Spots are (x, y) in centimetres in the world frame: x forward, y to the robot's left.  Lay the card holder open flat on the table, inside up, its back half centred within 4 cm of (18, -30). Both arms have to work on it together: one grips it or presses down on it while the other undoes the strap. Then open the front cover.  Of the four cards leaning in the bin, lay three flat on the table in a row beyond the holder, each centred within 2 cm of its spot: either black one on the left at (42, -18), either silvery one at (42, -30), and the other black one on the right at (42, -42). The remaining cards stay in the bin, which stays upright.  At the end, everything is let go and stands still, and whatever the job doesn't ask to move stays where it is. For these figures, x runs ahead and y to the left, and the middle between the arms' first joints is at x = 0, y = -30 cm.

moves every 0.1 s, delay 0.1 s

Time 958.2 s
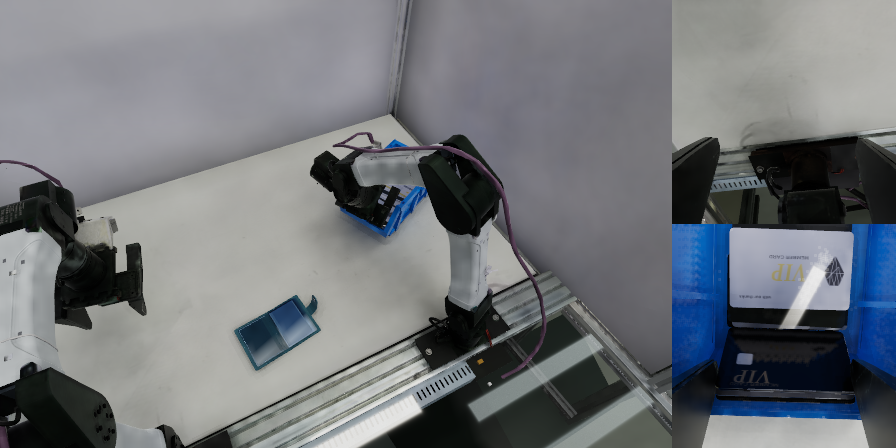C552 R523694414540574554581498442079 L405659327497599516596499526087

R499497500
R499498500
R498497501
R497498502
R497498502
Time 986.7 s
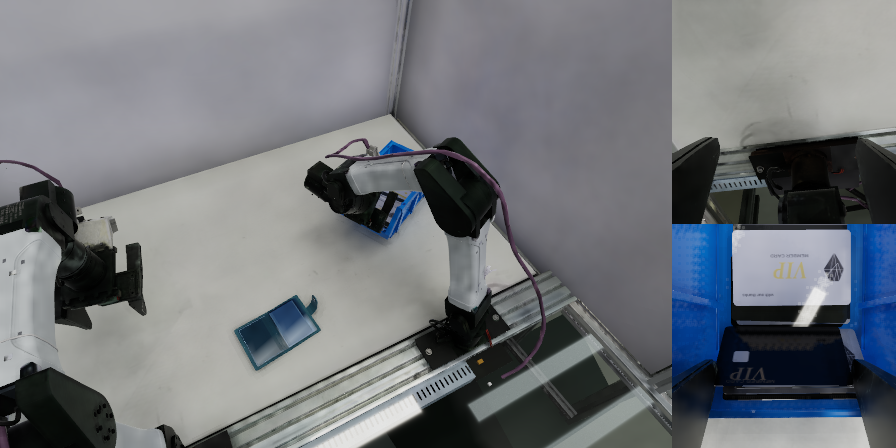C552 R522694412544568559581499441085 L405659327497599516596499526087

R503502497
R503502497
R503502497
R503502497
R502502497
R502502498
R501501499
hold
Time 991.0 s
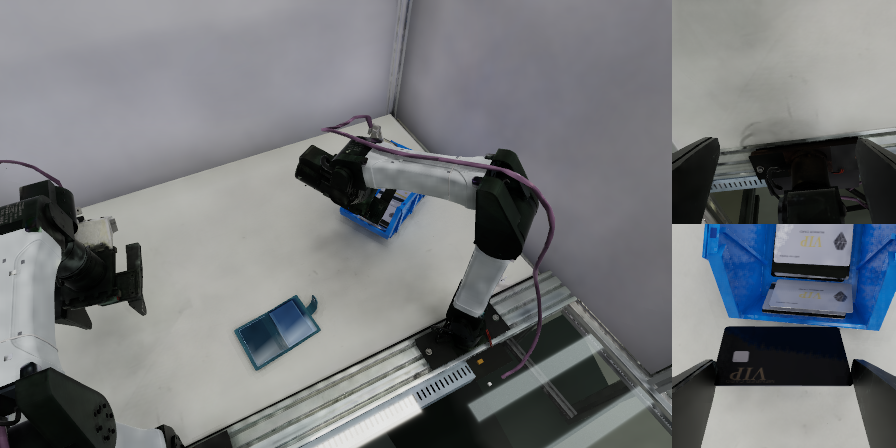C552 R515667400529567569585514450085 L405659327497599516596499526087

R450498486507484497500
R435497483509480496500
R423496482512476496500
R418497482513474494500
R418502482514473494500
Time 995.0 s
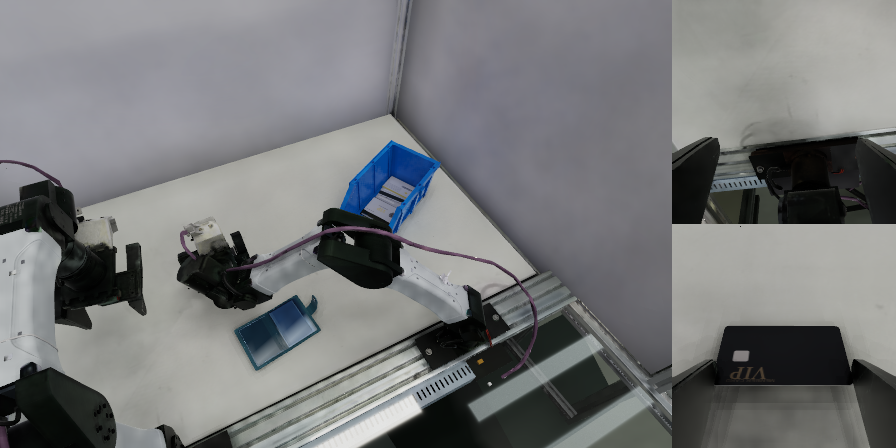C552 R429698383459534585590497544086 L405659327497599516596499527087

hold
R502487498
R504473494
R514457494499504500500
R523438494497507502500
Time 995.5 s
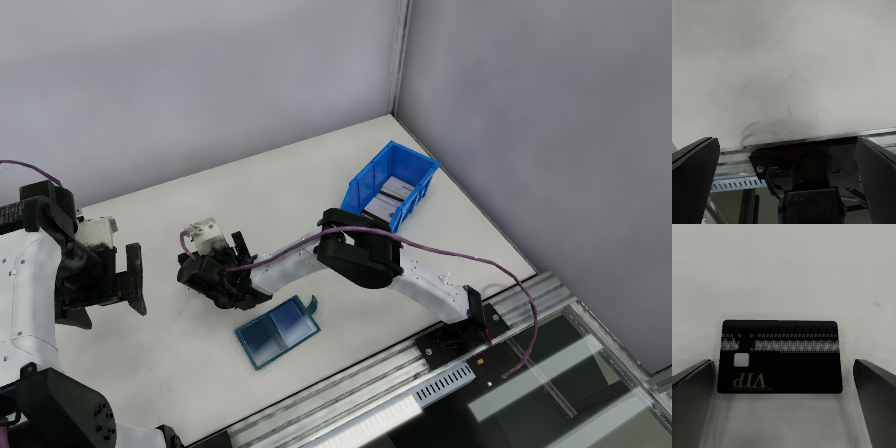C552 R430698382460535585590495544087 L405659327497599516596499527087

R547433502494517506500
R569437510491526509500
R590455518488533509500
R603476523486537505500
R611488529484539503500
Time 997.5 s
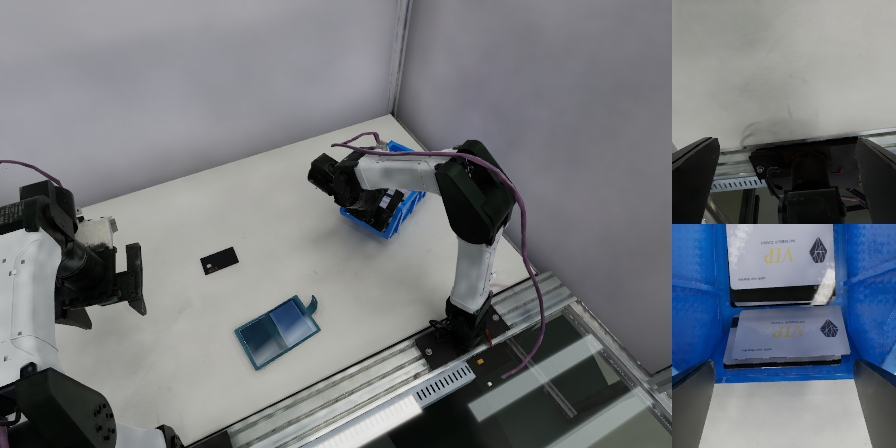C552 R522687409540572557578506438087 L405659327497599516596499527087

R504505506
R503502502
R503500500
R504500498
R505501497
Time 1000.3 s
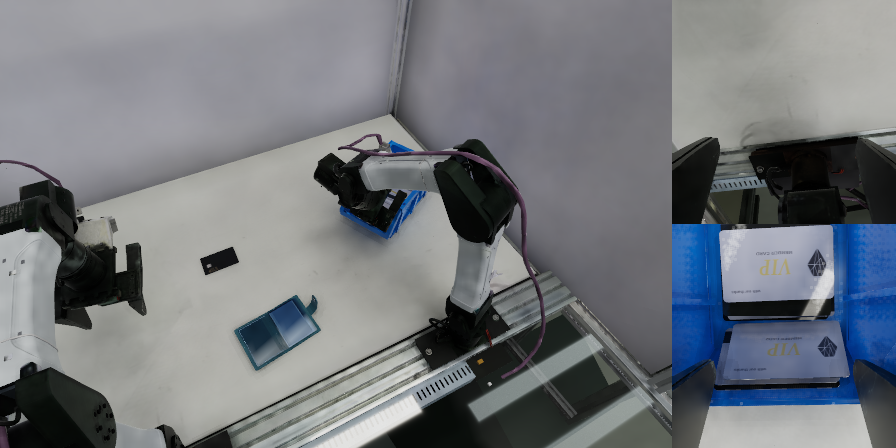C552 R524690410539573556579504439087 L405659327497599516596499527087

R499506498
R499506499
R499506499
R498506499
R499506499
R499505500
R498502500
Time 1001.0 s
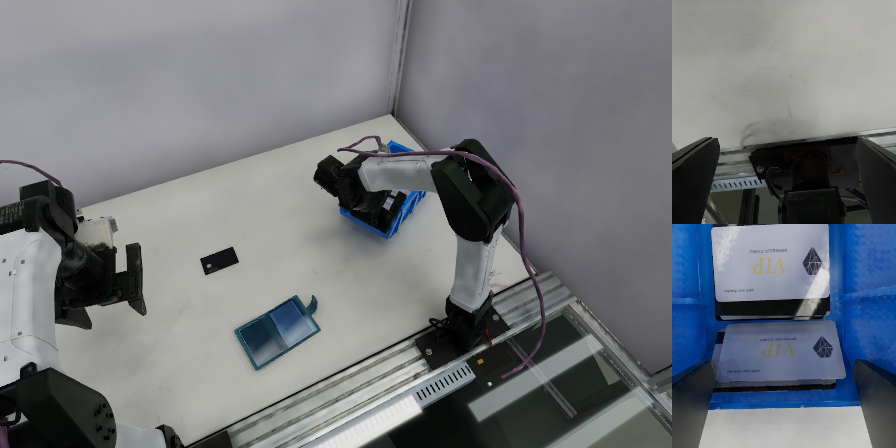C552 R525692409541573555579502439087 L405659327497599516596499527087

R498500500
R498499500
R498499500
R498499500
R498499500
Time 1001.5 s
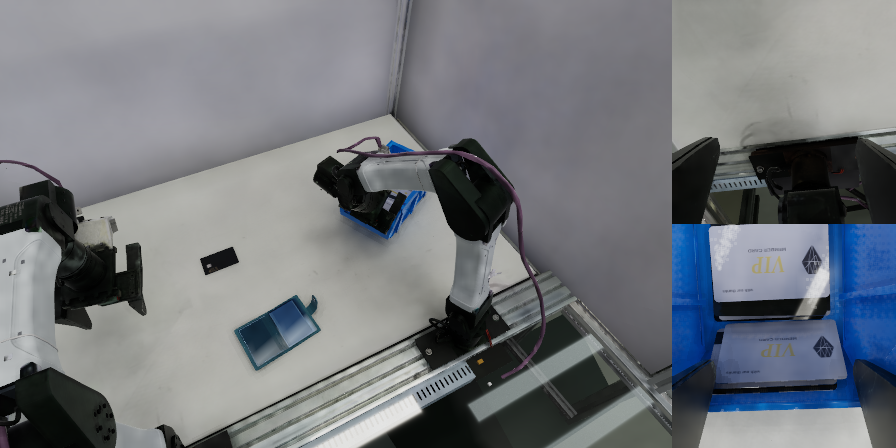C552 R525692409541573555579502438087 L405659327497599516596499527087

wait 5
R500500501
R500501501
R500502501
R500503501
R499503501
R499503502
R498502502
R498501503
R497501503
R497501504
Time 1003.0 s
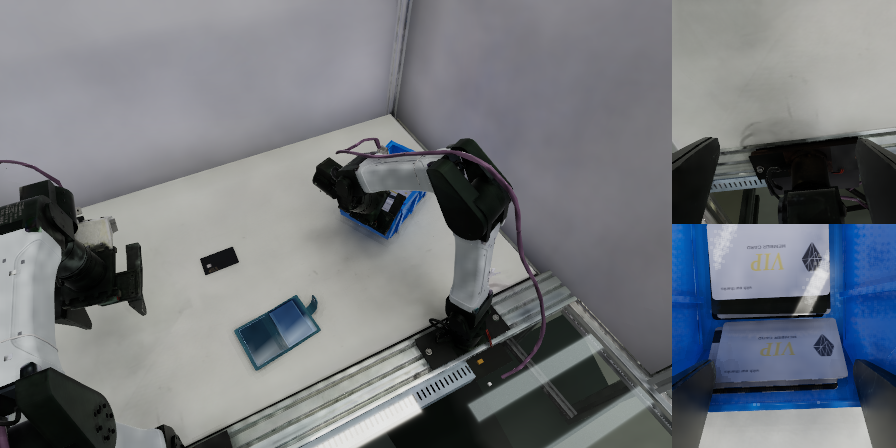C552 R525693409541573554579501439087 L405659327497599516596499527087

R497500504
R497499504
R497499504
R496499504
R496498504
R497498503
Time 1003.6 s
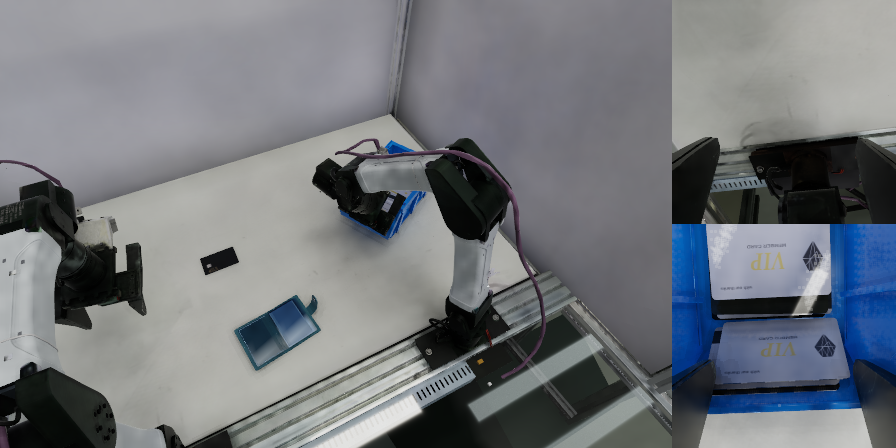C552 R525694409542573554579501439087 L405659327497599516596499527087

R498499502
hold
hold
hold
hold
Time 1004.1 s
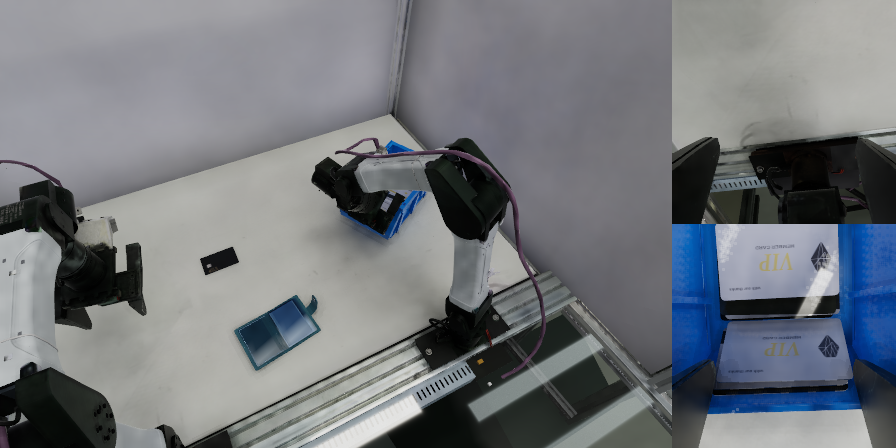C552 R524693410541573555579502439087 L405659327497599516596499527087

hold
R501501499
R500502499
R500502499499499499500
R501503499
R501503498
R501503498
R501504498
R501503498
R501503498
R502503498
R502503498
R501503498
R501503498
R502502498
R501502498
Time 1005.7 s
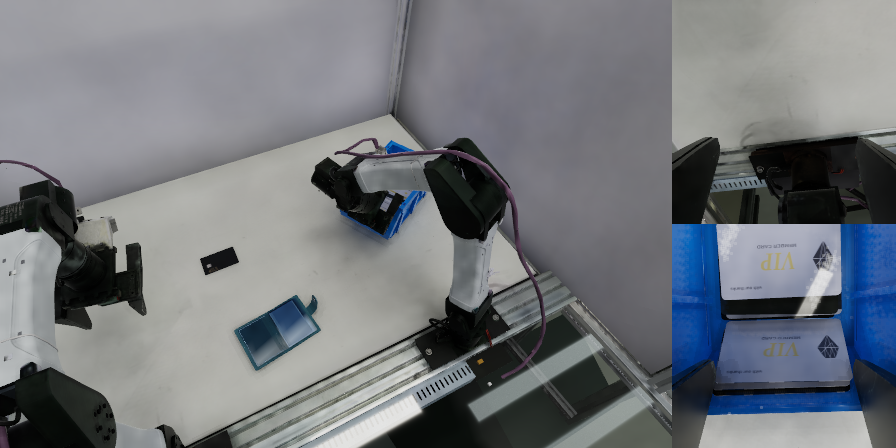C552 R523694410541573555579502439087 L405659327497599516596499527087

R501501498
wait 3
R501500499499500499500
R502500499499499498500
hold
hold
R501500499499499499494
R502500499499500499495
hold
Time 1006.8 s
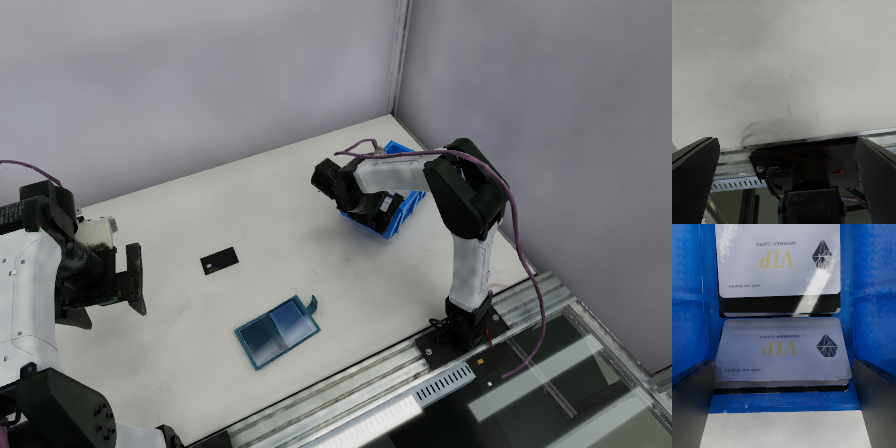C552 R523694410541573555580501440086 L405659327497599516596499527087

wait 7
R500496501501500501500
R500492502502500502500
R500485501503500504500
R499477501505500506500
R496467498507499508500
R493458496509498511500
R487454489509497510500
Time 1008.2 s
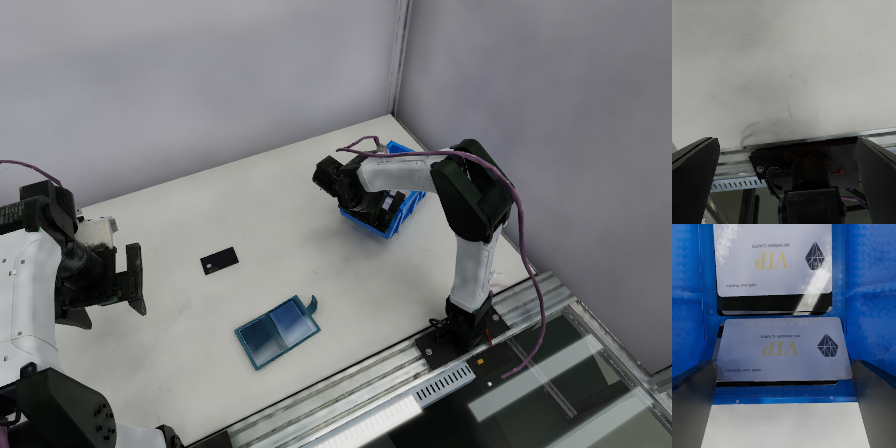C552 R524690409539573556580503440085 L405659327497599516596499527087

R483454483508495509500
R482458481506496508500
R482457484506497508500
R484458490507499509500
R486460492507500509500
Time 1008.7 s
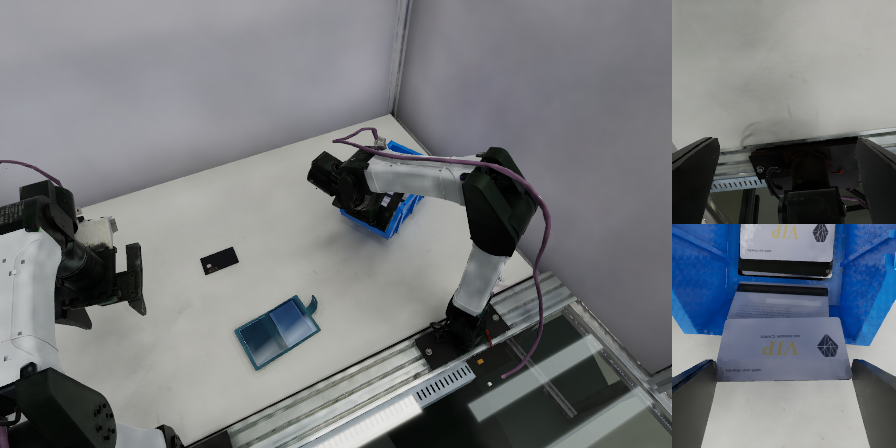C552 R519678401531573561585507448085 L405659327497599516596499527087

R489466494506501509500
R490470496506501508500
R492475500506502508500
R493479502506502508500
R493481505507503508500
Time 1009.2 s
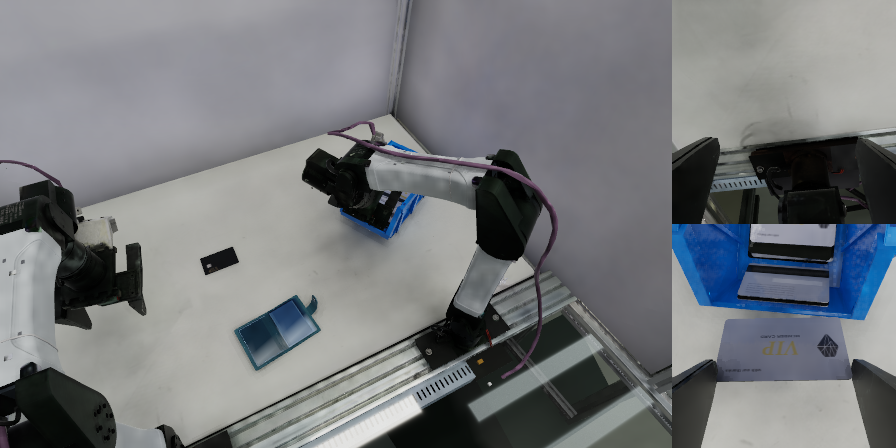C552 R518673398529573562586508450085 L405659327497599516596499527087

R492481506507502508500
R492481506507502508500
R492481506507502508500
R493483506506502508500
R495488505505502506500
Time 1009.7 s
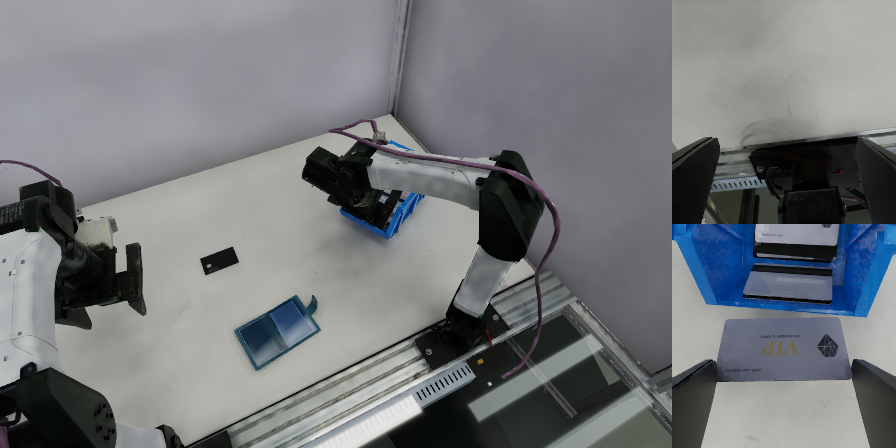C552 R517670398527573563585512449085 L405659327497599516596499527087

R497494505504501503500
R498499504
R498500503
R499501502
R500502501
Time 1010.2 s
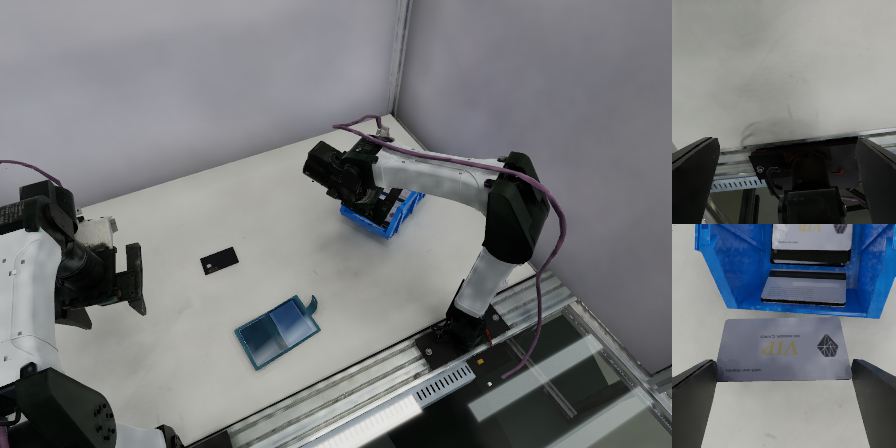C552 R516668399525571565584518448085 L405659327497599516596499527087

R500502500
R500503499
R501503499
R501503499
R501503499
R501503499
R501503499
R488502497502494497500
R475501495505488496500
R453499491511477493500
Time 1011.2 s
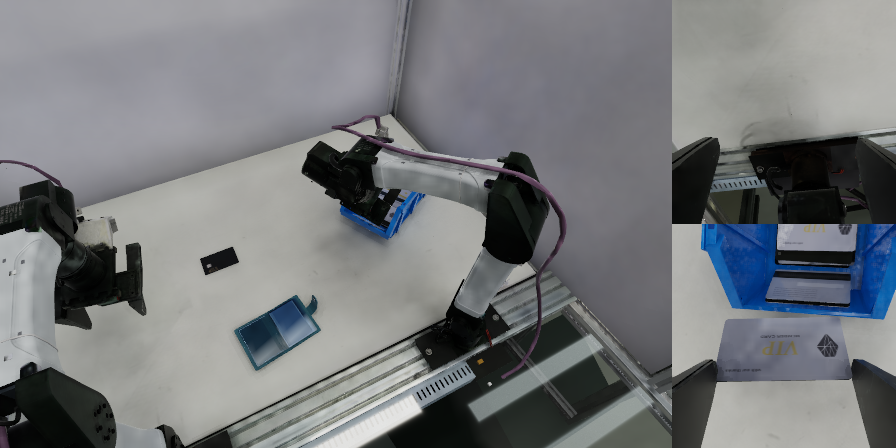C552 R514667399523570567585519450085 L405659327497599516596499527087

R438497490515470491500
R426498490519465490500
R422500491522462489500
R420512492523461488500
R418520493524460488500
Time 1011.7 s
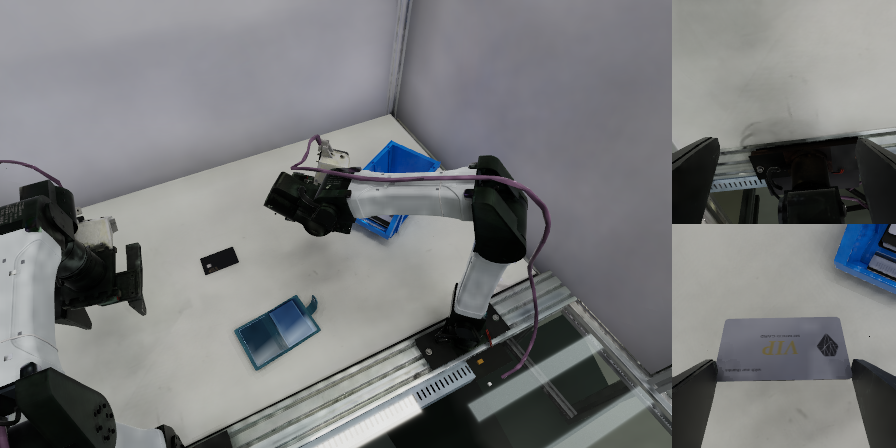C552 R489668392498556583598516492085 L405659327497599516596499527087

R419527495523463490500
R421529496522465493500
R436529504518473497500
R449528509513479501500
R463527513508486504500
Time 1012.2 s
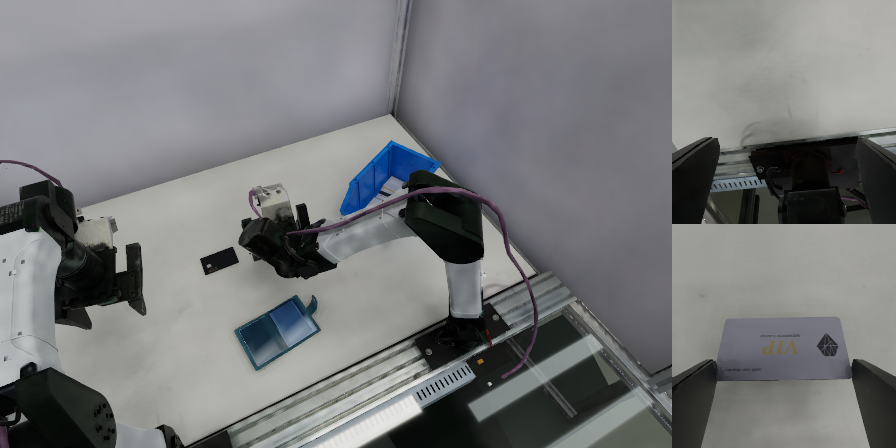C552 R465684390470539587594496534085 L405659327497599516596499527087

R472527515504490505500
R481523513502494506500
R488521511500495505500
R492517506500496505500
R493514503500496504500
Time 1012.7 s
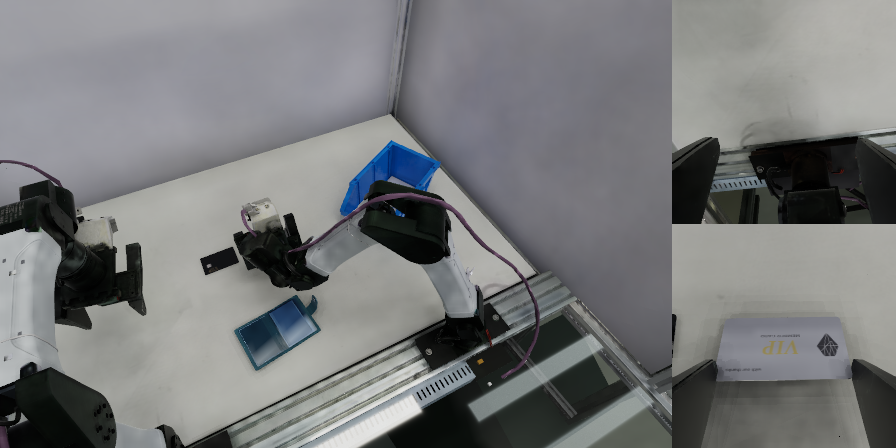C552 R458695393464534587591495540085 L405659327497599516596499527087

R494510502499496503500
R495507502499496502500
R496504502499496502500
R496503502499496502500
R497504502499496502500
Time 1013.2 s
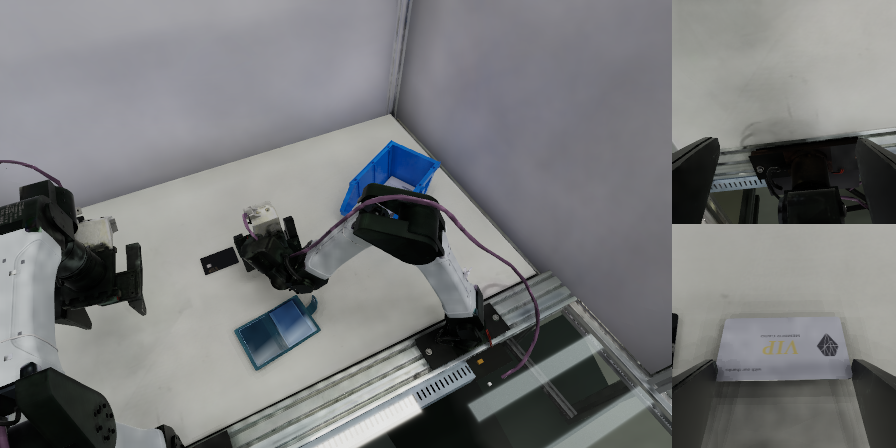C552 R457697393462533587591496541085 L405659327497599516596499527087

R498505502498497501500
R499505501499497501500
R498503501
R499502500
hold
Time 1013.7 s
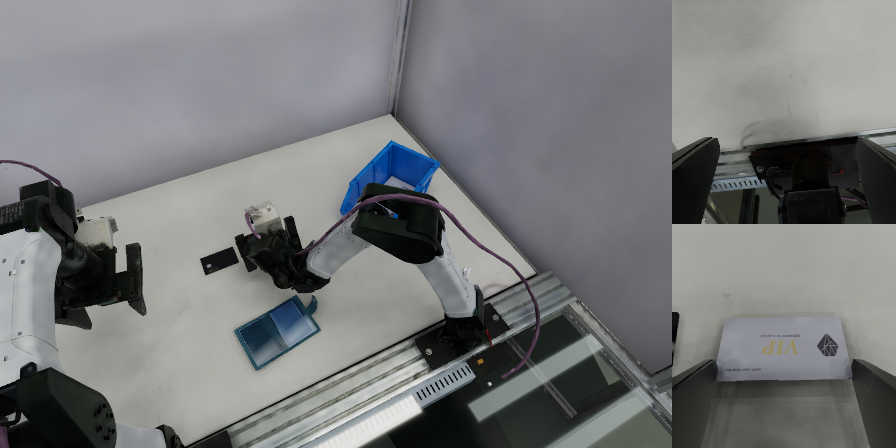C552 R457698394460533585590498544085 L405659327497599516596499527087

hold
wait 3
R501502500
R501503500
R501503500500501499504
R501503500
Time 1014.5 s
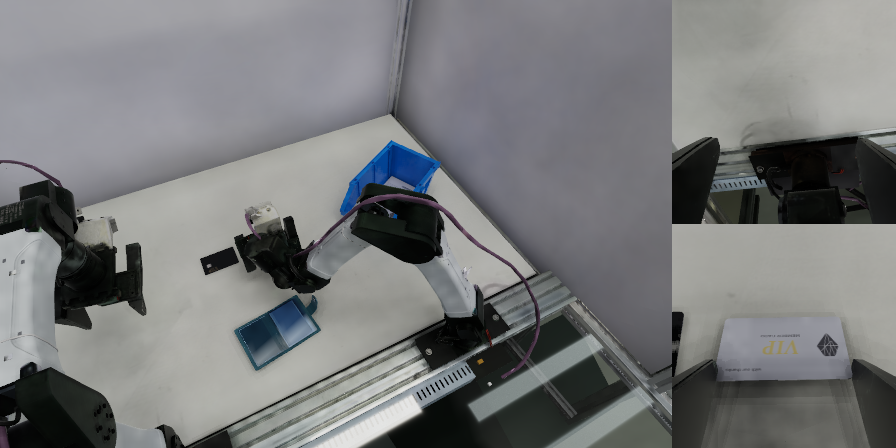C552 R456698394459533585590498544085 L405659327497599516596499527087

R501502500
hold
R502487498
R503474495
R507458493499502500500
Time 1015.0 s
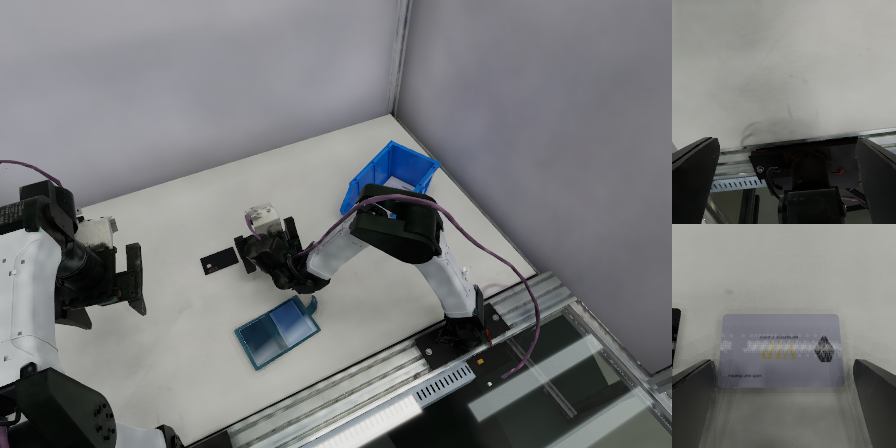C552 R457699394459534585590497544087 L405659327497599516596499527087

R509440492499504502500
R528436498493514506500
R545443502487523507500
R563460507480532507500
R576475511476538505500
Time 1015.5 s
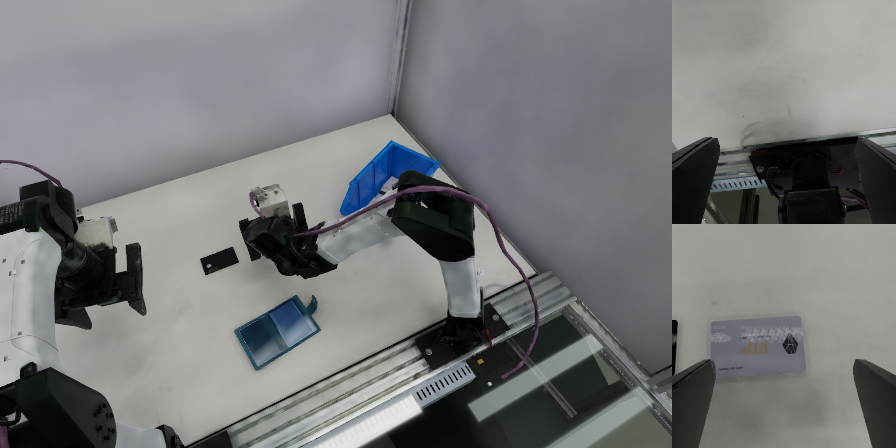C552 R465684393467540585594502535087 L405659327497599516596499527087

R587485515474542503500
R592490512473542502500
R591489507473541503500
R588486502472540505500
R580485500474537505500
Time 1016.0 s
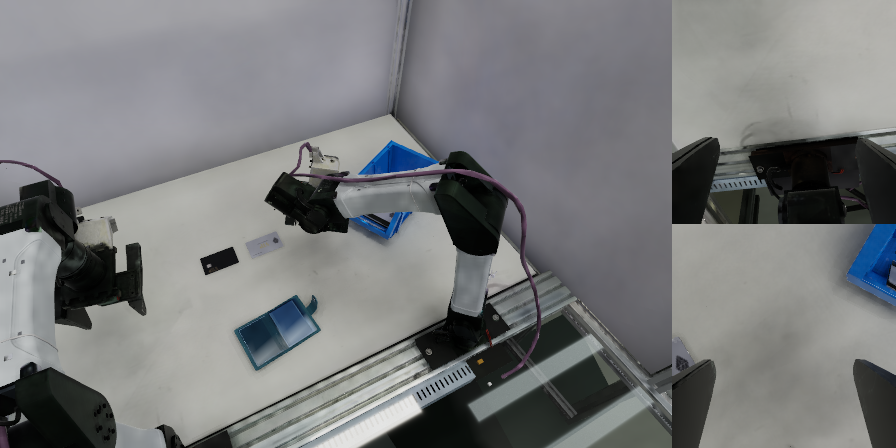C552 R494680401506564576598509485087 L405659327497599516596499527087

R573486498475534505500
R560497499480527504500
R549506501483521504500
R532513502489512503500
R521518503493506503500
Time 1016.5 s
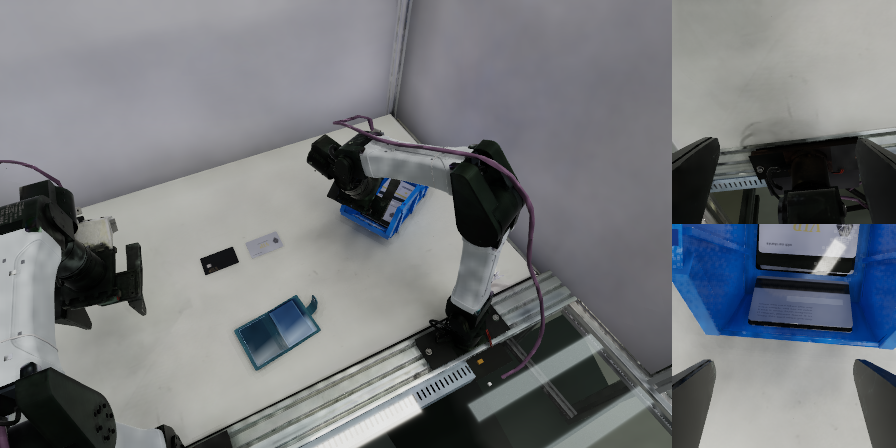C552 R518680407528581551584505446087 L405659327497599516596499527087

R513523502496502501500
R509524506
R505519508
R504517509
R502511505
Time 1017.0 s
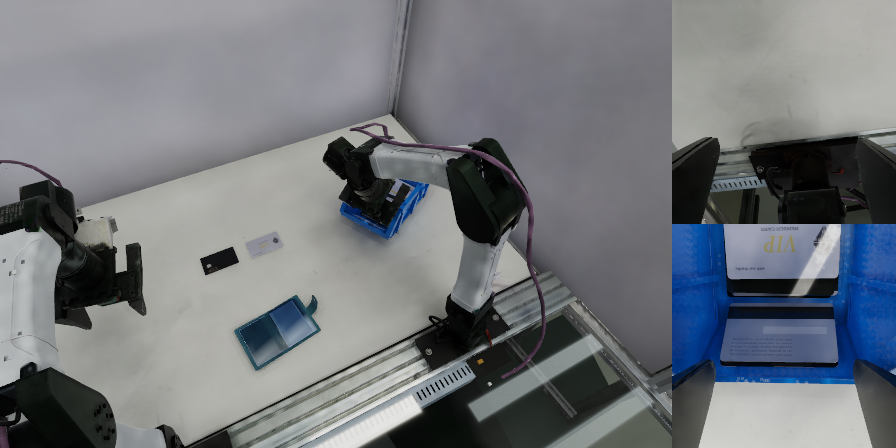C552 R523688409529584547581504442087 L405659327497599516596499527087

R501506501
R501502498
R502502496
R503502496
R504502495
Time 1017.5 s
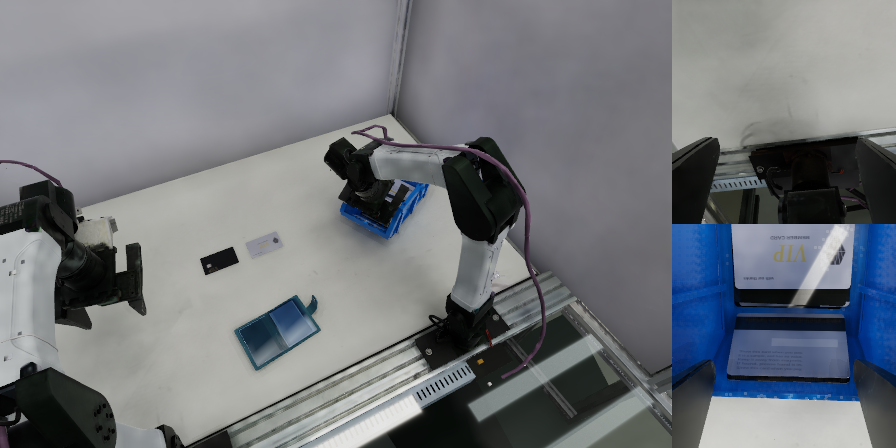C552 R523690411528583548582506443087 L405659327497599516596499527087

R504501495
R503501496
R503500497
R502500497
R502499498
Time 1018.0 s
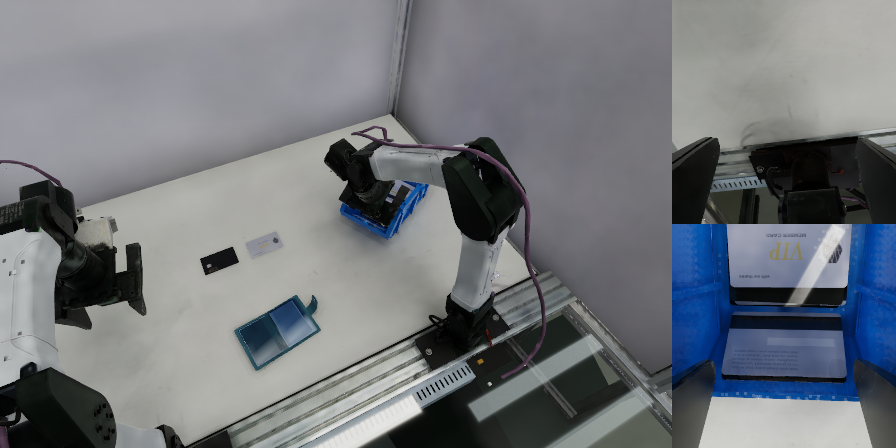C552 R523691410528584547582505443087 L405659327497599516596499527087

R502499498
hold
hold
hold
hold
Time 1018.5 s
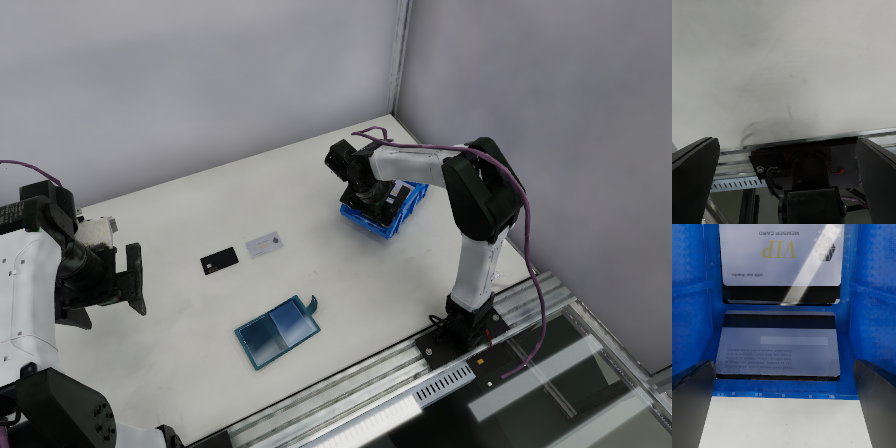C552 R524691410529584546582503443087 L405659327497599516596499527087

hold
R498500501
R497502500500501501500
R497503500
R496504500500502501500
R496505500
R495506500
R496506500
R496505500
R497505500
R497505500
R497505500
R497504500
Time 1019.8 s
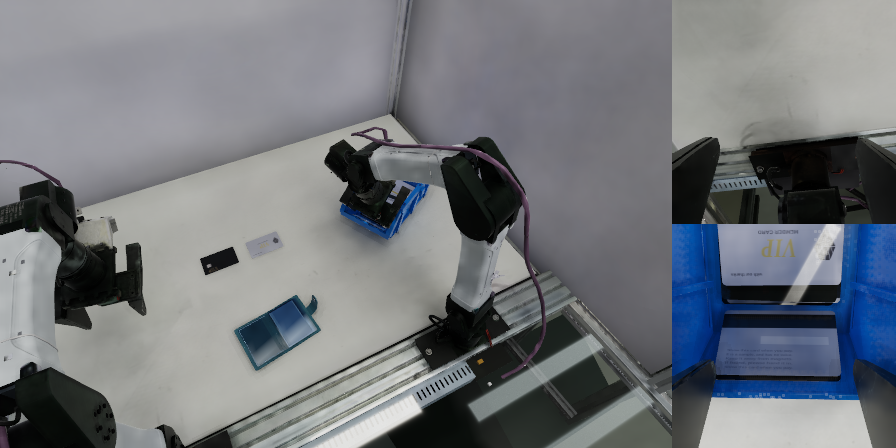C552 R524691410529584546581503442087 L405659327497599516596499527087

R497503500
R497501501
R497499501
R498499501
R498499501
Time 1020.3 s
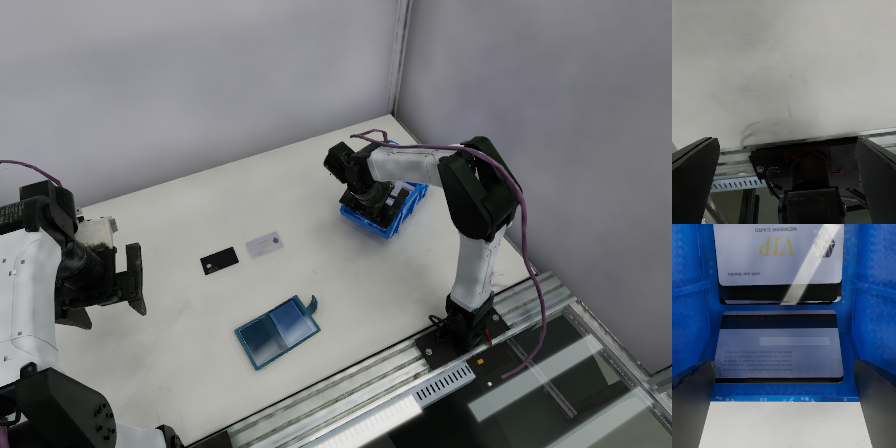C552 R523692409530584545581503441087 L405659327497599516596499527087

R498499501
R499499501
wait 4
R500500501500501500500
R500502501
R499502501
R499503501500502500500
R499503502
R499502502
R499500502
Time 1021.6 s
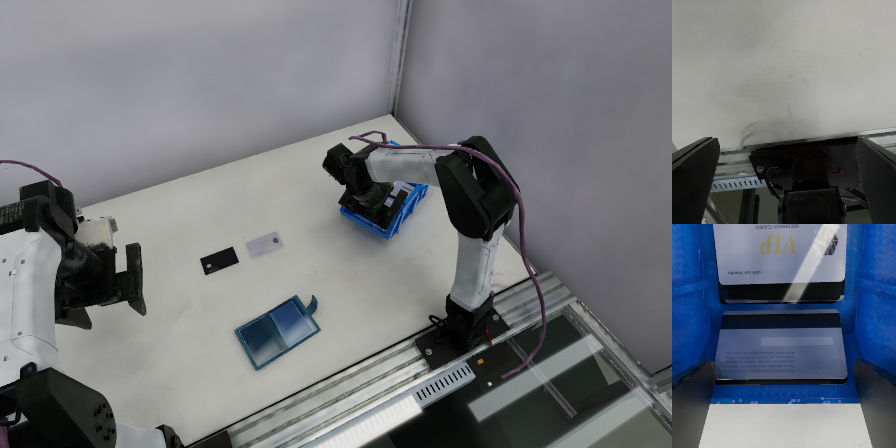C552 R523694409530584544580503440087 L405659327497599516596499527087

R499499502
R499499502
R499499502
hold
hold
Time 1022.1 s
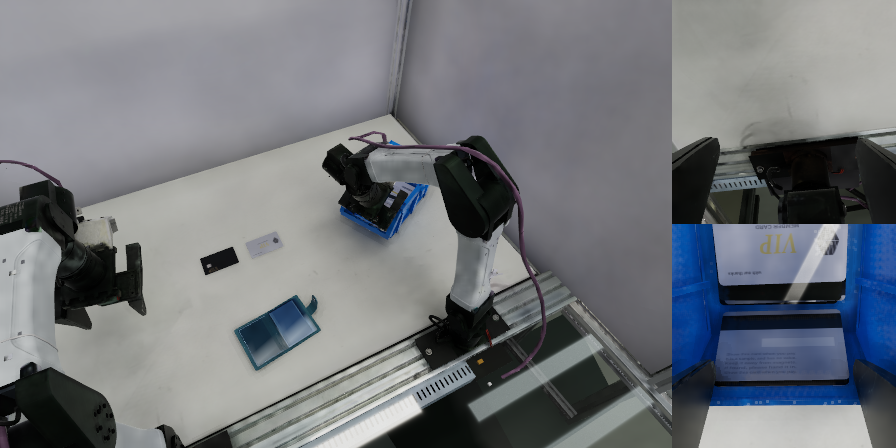C552 R523694410530584544580503440087 L405659327497599516596499527087

R499498501
R499498501
R499498501
R499498501
R499498501
R499498501
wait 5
R500499501
R500498502
R500499502
R500500501
R501502500
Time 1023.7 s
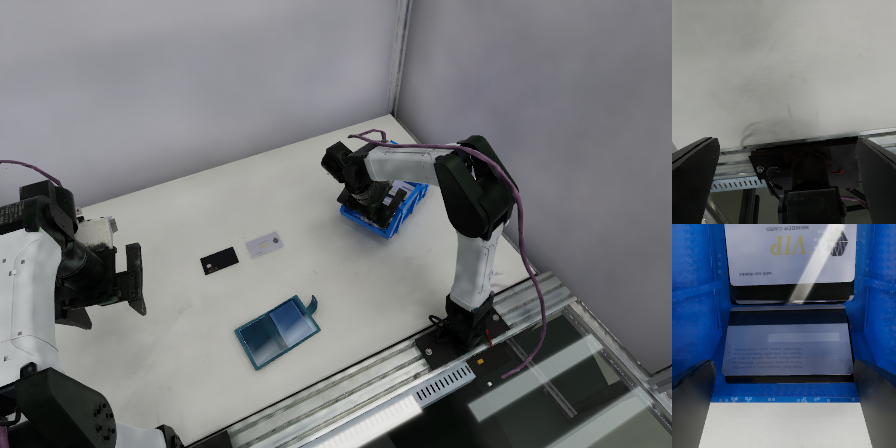C552 R522693411529584545580505440087 L405659327497599516596499527087

R501503500
R502502499
R502502499
R502501499
R502501499
R502501499
R502501499
R502501499
R502501499
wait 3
R501500499499498499500
R502501499499497498500
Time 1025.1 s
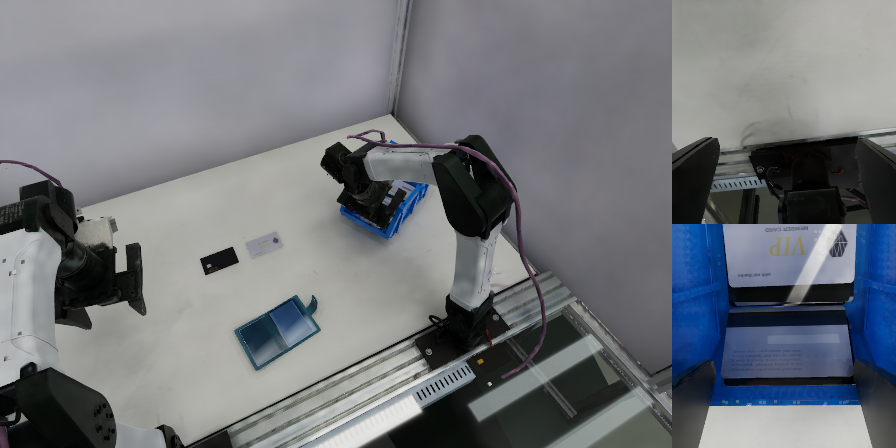C552 R522693411530584545580504440087 L405659327497599516596499527087

R502501499498496498500
R502501499498496498500
R501501499498497498500
hold
hold
hold
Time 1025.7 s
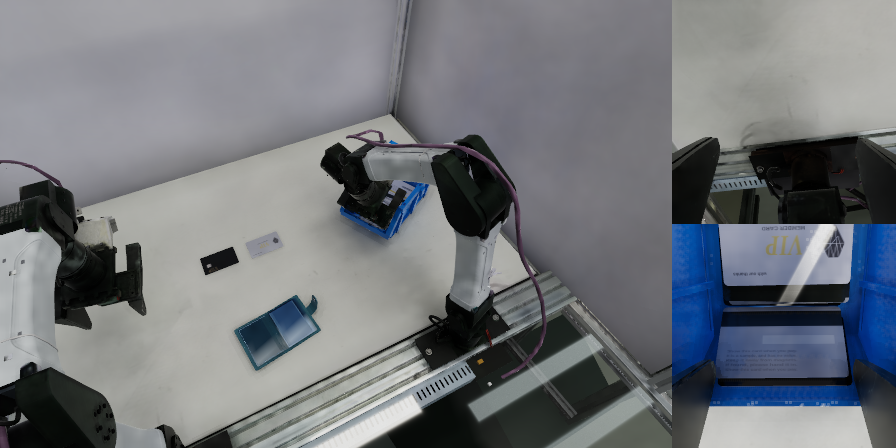C552 R523694410531584544581501441087 L405659327497599516596499527087

hold
hold
hold
hold
hold
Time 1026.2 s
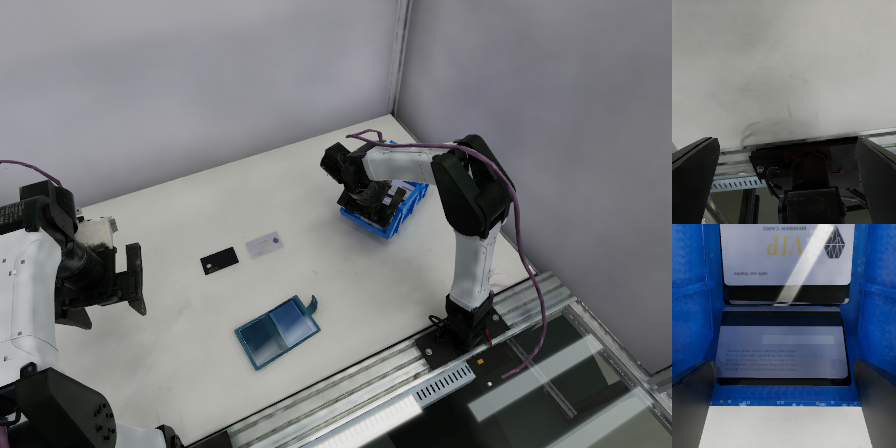C552 R523694410531584544582500443087 L405659327497599516596499527087

R499500500501501501500
R499500501501503502500
R499501501501503502500
R499501501501503502500
R498501501501502502500
R498502501501502502500
R498502501500502501500
R498504501500501500500
R498504501499500500500
R499504501499499499500
R499501501
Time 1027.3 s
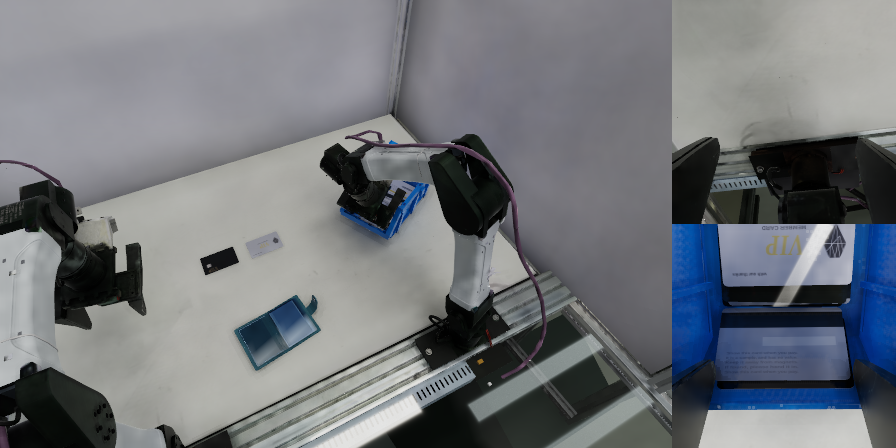C552 R522695410531584543581500442087 L405659327497599516596499527087

R498500501
hold
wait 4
R501500501
R502500502
R502501502500500500500
